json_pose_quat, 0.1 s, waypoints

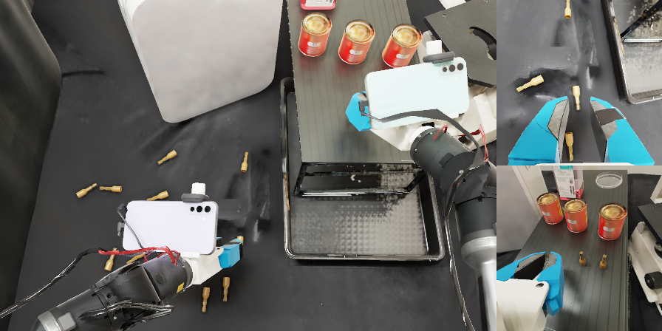R 465 -226 217, 77 21 -60, 18 -98 -10, 5. L 238 6 78, 41 -35 -84, -15 -94 32, 25. Camera 47 -20 886, 40 -1 -92, 1 -100 2
{"right": {"position": [0.465, -0.226, 0.217], "rotation": [0.088, -0.891, -0.060, -0.441], "gripper": 0.005}, "left": {"position": [0.238, 0.006, 0.078], "rotation": [0.175, 0.959, -0.038, 0.220], "gripper": 0.025}}

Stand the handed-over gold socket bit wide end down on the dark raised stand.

{"right": {"position": [0.481, -0.234, 0.222], "rotation": [0.048, -0.884, -0.052, -0.463], "gripper": 0.000}, "left": {"position": [0.239, 0.005, 0.068], "rotation": [0.171, 0.962, -0.019, 0.211], "gripper": 0.026}}
